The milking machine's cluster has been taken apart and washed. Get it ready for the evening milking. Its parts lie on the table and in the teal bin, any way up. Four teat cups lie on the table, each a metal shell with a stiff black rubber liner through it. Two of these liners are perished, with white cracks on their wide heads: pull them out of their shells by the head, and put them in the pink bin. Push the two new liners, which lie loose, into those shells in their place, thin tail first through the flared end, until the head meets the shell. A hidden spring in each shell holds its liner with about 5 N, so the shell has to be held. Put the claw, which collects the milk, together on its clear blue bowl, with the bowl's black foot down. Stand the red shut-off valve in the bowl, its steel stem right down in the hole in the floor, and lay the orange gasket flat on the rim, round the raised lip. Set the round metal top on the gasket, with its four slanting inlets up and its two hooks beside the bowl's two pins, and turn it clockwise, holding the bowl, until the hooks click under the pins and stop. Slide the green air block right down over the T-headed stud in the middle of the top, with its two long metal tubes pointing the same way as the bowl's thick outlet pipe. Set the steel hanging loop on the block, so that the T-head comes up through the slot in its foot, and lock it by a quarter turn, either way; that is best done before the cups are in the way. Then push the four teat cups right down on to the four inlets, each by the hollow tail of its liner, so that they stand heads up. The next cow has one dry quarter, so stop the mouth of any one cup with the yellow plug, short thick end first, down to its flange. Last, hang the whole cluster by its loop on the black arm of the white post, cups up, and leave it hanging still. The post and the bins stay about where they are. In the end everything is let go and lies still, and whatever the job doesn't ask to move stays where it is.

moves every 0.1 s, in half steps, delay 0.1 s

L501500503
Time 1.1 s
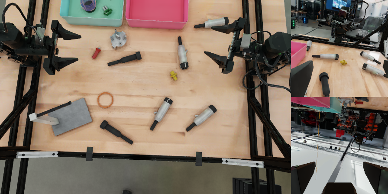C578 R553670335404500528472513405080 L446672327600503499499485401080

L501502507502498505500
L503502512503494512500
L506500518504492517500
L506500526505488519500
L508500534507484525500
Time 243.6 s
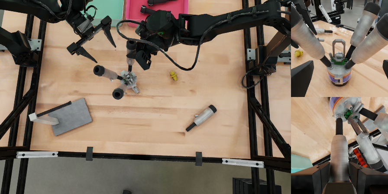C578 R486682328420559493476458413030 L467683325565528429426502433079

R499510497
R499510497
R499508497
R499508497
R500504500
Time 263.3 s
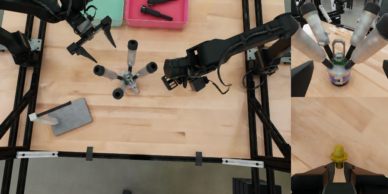C578 R529705311479597509582512555013 L467683325565528429426502433079

hold
hold
L500458500
L499416497
L498390499
L496394498
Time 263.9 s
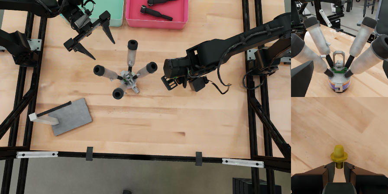C578 R529705311479597509582513555013 L467673325565528429426502433079

L498436499
L500478500
hold
hold
L498502495502498501500
L491506479504496502500
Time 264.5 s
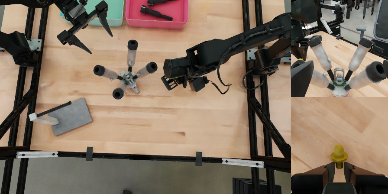C578 R529705311479597509582513555013 L467662325565528429426502433079

L483512458504494502500
L473514445503492499500
L467512440500488496500
L461508442495486491500
L463504450488486488500
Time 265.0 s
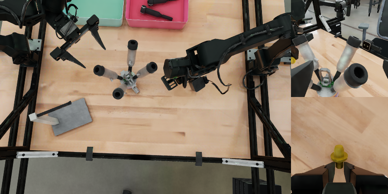C578 R529705311479597509582513555013 L461665313570528435431505428079

L464500461483486489500
L470496472482490490500
L481496483488494493500
L492498494495498496500
hold
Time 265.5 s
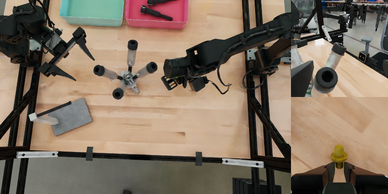C578 R529705311479597509582513555012 L454665306578516439438501422079

hold
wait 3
R497498497497502501490
R487496486491506505490
R473490471481514509490
R458480456472520514490
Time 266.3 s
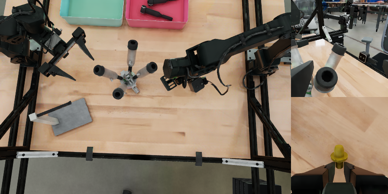C578 R527704309477597506583516553012 L454665306578516439438501422079

R448470443463526515490
R442464432457528514490
R439456424450530511490
R437446419444530509490
R440436416440528507490
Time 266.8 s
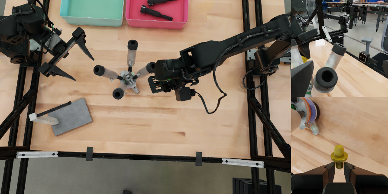C578 R513696294464591480589540521012 L454665306578516439438501422079

R445432414439522505490
R451428416441518501490
R457426421443516496490
R466426427447512493490
R475432435452508491490
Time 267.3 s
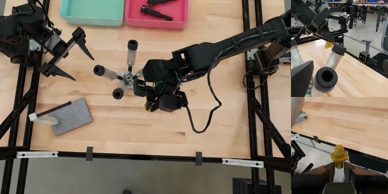C578 R499677273456569444589540479012 L454665306578516439438501422079

R482440445458504491490
R488448456466502492490
R494462469474500494490
R497478481484498496490
R498492495494500498490
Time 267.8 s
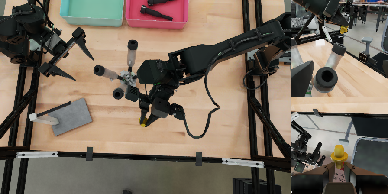C578 R496666263457556429590528468012 L454665306578516439438501422079

hold
hold
hold
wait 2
R484498506494502500490
R447490532480506496490
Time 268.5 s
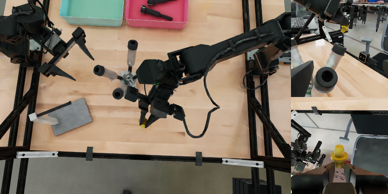C578 R495666263458555428591527467012 L454665306578516439438501422079

R411482562465510496490
R399480585458512496490
R414486592463510495490
R446492566475504498490
R479498528490500498490
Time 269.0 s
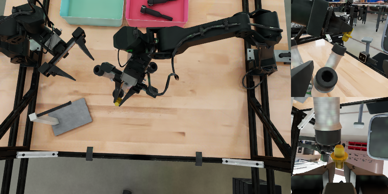C578 R475664281452535419587512453012 L454665306578516439438501422079

R495498502
hold
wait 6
R501502503
R503504503499500502490
R505504504
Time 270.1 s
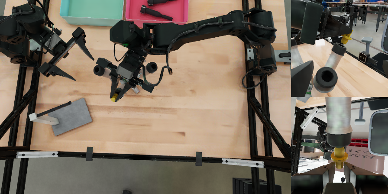C578 R474664283452533418588510453012 L454665306578516439438501422079

R505504504497500501490
R503506503
R500508504
R501508507
R503508503
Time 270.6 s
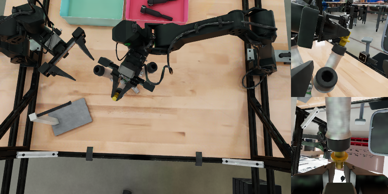C578 R474665284452531418588511453012 L454665306578516439438501422079

R501508503
R501506503
R502508505
R502508505
R501510503
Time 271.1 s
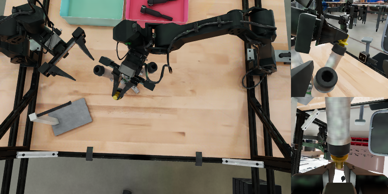C578 R475667285452531418587510453012 L454665306578516439438501422079

R501508503
R503508503
R503510503
R500508504
R500510504
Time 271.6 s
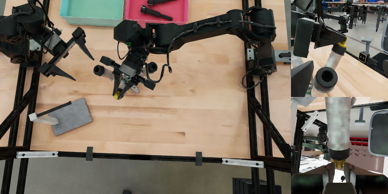C578 R475668286452531418588511453012 L454665306578516439438501422079

R501512507
R500500500
R500500500
hold
R502504501
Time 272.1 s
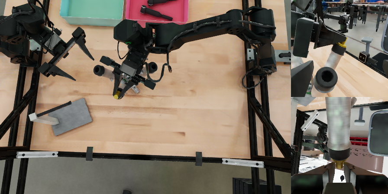C578 R475668286452530418588511453012 L454665306578516439438501422079

hold
hold
hold
R499504502500500500524
R499500502499500502524
R499502502500500500519
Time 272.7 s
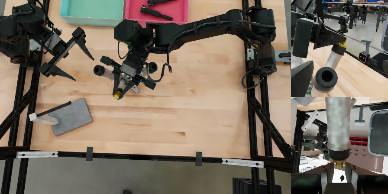C578 R475669287452531418588510453031 L454665306578516439438501422079

hold
R499496497
hold
hold
R523470533
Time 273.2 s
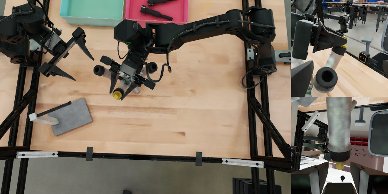C578 R475669286452531418588511453034 L454665306578516439438501422079

R544444564
R533440551
R511454515
R502478494
R501488498
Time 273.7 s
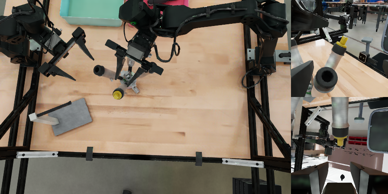C578 R480658294452530418588511453034 L454665306578516439438501422079

hold
hold
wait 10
R509500504
R535496515
R567492526503500499500
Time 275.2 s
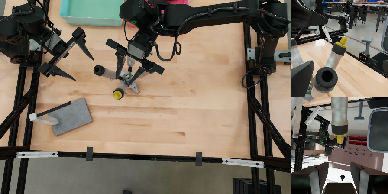C578 R482657295452530418587511453034 L454665306578516439438501422079

R598492535
R618494535
R628504530501500498500
R628510521
R614516513
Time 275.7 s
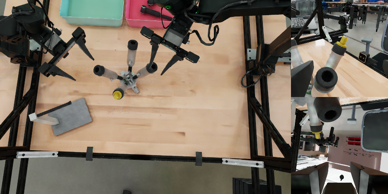C578 R508655303452531418587511453034 L454665306578516439438501422079

R590518508
R556512502
R524506499
R505502498
hold
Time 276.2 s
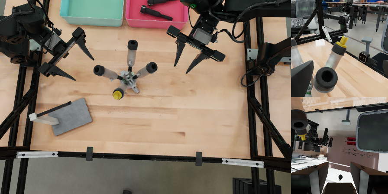C578 R524657304452531418587511453034 L454665306578516439438501422079

hold
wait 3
L504498500
L509496499503498503500
L516492503504498506500
L524492504506496511500
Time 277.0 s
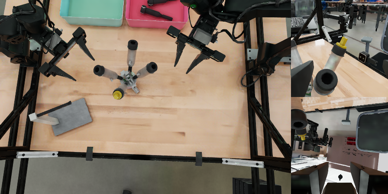C578 R524657304452531418588511453034 L455664305577517439438501421079

L533492505507494514500
L537492505510494517500
L543492507513494521500
L547494507516494524500
L550498506520494526500
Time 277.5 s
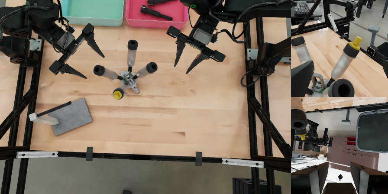C578 R524657304452531418588511453034 L463662307576534445441500419079

L550502504521496528500
L549504503522498529500
L546508504524498530500
L543514505528500531500
L540518504530502532500
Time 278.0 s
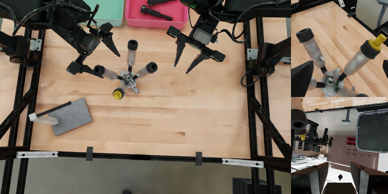C578 R524657304452531418588511453034 L475664308565562456443502418079

L535518504530504532500
L529522504532506533500
L524524506532508531500
L519524506531510530500
L514524504529512530500
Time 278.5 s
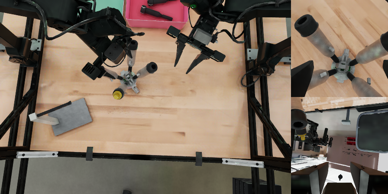C578 R524657304452531418588511453034 L483669309542587473437507423079

L509522504528512527500
L505520504527512524500
L502518505525512523500
L500516504521512522500
L498514506518510519500
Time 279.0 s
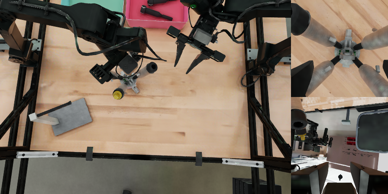C578 R524657304452531418588511453035 L485674310519598491427508432079

L498512504513510514500
L500508504511506511500
L499504502506504507500
hold
hold
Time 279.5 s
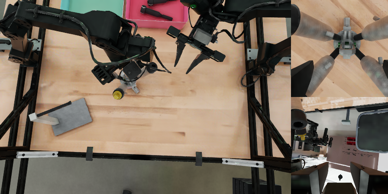C578 R524657304452531418588511453035 L484676311509600499422507438079

hold
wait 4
L500500500501500498460
L500500500500500500460
L501500503500500500472
L502498501500500500491
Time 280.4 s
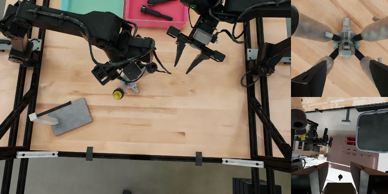C578 R524657304452531418588511453035 L484676310509600499422507438040

hold
hold
hold
hold
L500514500500500504500
L501524498501500507500
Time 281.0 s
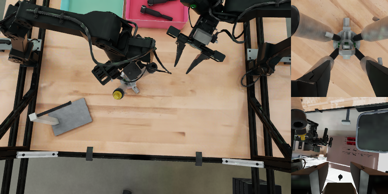C578 R524657304452531418588511453035 L484676310509600499422506438039

L501532498502500510500
L501530498502500510500
L503530499502500510500
L503518499
L502520501
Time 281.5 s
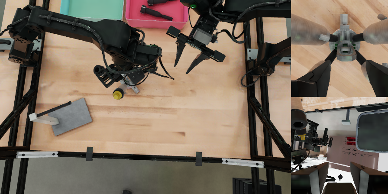C578 R524657304452531418588511453035 L484684310501600501421501438039

L501524498
L500528500
L500516500
L500512500
L502516501
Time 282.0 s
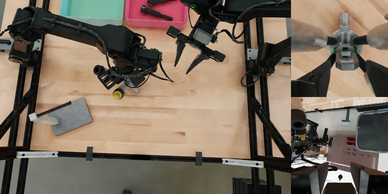C578 R524657304452531418588511453035 L484689310500600501421501438039

L503520499
L502518501
L500508500500500500461
L500502500500500500461
L502498501501500498473
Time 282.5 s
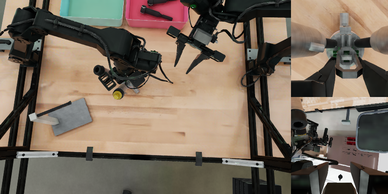C578 R524657304452531418588511453035 L484692310500600501421501438028

L500498500501500498473
L501500498500500500473
L500470500
L500438500
L499454502
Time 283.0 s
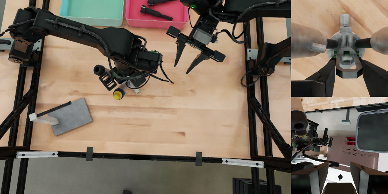C578 R524657304452531418588511453035 L485688310499600502421501438028

L502478501
hold
L499496497
L498496499
L499496502
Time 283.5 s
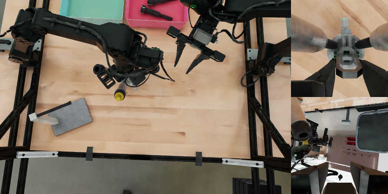C578 R524657304452531418588511453035 L484686310499600502421501438028

L502496501
L501496498
hold
hold
hold
hold
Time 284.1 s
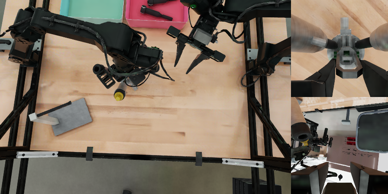C578 R524657304452531418588511453035 L484685310500600502422501438028

hold
L497500501500504500490
L494496500501518498490
L488492497501534498490
L483490495503550499490
L478490495503558499490
L476490494503560499490
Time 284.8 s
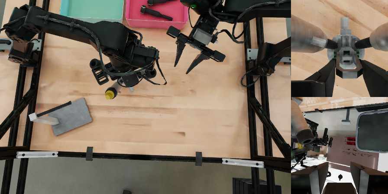C578 R524657304452531418588511453035 L481683309501600502406502465028

L480492496503554497490
L484494497503544497490
L487496499503528499490
L496498500500512500490
hold
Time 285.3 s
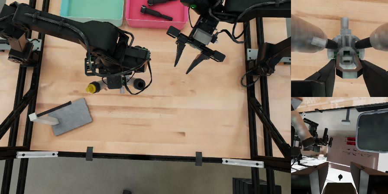C578 R524657304452531418588511453035 L478681308503600501400503496028

hold
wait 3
L495498496500504500490
L487496484502518501490
L475486466501536498490
L462480451502554496490
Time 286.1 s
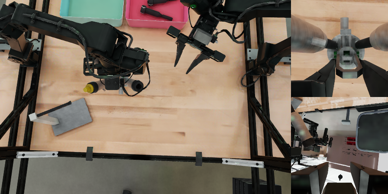C578 R524657304452531418588511453035 L477681306503600501400503504028

L448476443502566494490
L441476440502574494490
L432476439502580494490
L431476443503580493490
L431478452503578493490
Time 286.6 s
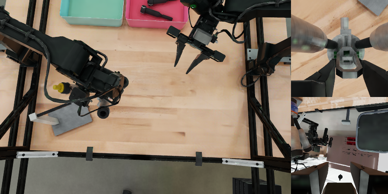C578 R524657304452531418588511453035 L462675291507600498421507560028

L436480460504570495490
L446486469504560495490
L457490478502546496490
L474494489501528498490
L489498495501512498490
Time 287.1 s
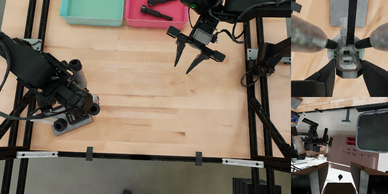C578 R524657304452531418588511453035 L448670282508600495462508592028

hold
hold
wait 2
L498498499
L494500498
L491500496499500502490
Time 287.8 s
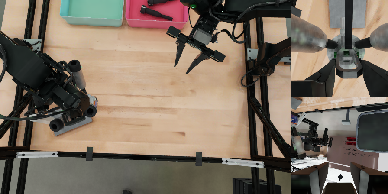C578 R524657304452531418588511453035 L447670281509599495465508593028

L491502496
L491500496
L491502496
L492502494
L491500496
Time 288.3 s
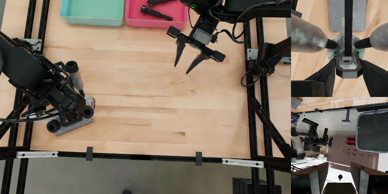C578 R524657304452531418588511453035 L445670280508600495465508593028

L491500496501500503490
L491500496
L490502498
L489502495
L491500496
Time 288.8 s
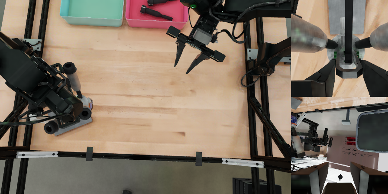C578 R524657304452531418588511453035 L443670280507600495464507593028

L491500496
L491502496
L489502495
L489502495
L491500496499500502490
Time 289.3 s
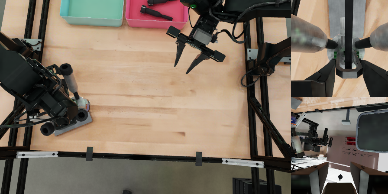C578 R524657304452531418588511453035 L441670278507600495464507593028

L491500496
L491500496
L489500495
L493500497
L494504498501500503490
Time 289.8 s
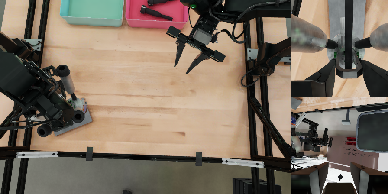C578 R524657304452531418588511453035 L438670278507600495464507593028

L493508497
L493508497
L493508497502500501490
L493508497
L496508498503500503490
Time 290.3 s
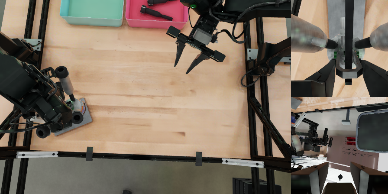C578 R524657304452531418588511453035 L437672277506600496464506593028

L498508499
L500508500
L500508500
L500508500503500503490
L498510499
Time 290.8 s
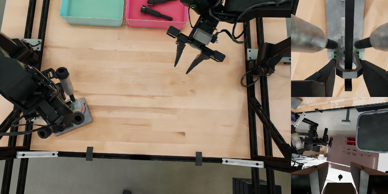C578 R524657304452531418588511453035 L437674277504600498464504593028

L499510497
L498508499
L500508500503500503490
L498510499
L498512499503500503490
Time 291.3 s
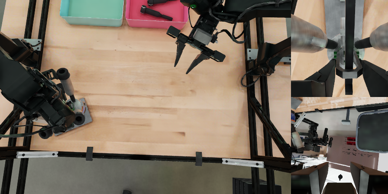C578 R524657304452531418588511453035 L437675277503600498464503593028

L498512499
L500500500500500500490
L500500500
L500504500
L498506499
L498504499502500501515
L498504499502500501515
L500502500500500500512
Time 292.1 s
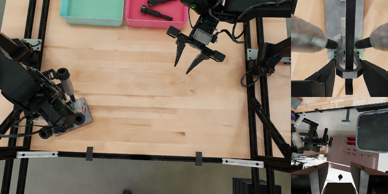C578 R524657304452531418588511453035 L437675277503600498464503593034

hold
hold
hold
hold
L501486498498500499500
L500472500495500496500
